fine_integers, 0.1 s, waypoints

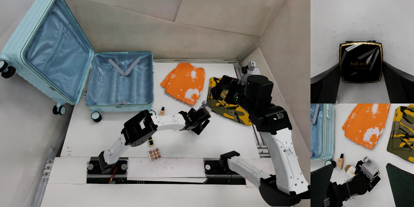R 252 -235 353, 87 16 -46, 1 -95 -31, 95. L 239 -174 21, 45 -42 -78, -69 -72 -1, 70. Camera -168 52 955, 51 1 -86, 0 -100 0
25162,-23492,35327,-24620,2185,-14531,9486,23947,-17442,2111,25613,-10341,8984,6977

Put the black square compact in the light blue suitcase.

25167,-23493,35338,-24617,2186,-14536,9485,24404,-16528,5104,25659,-10291,9040,2900
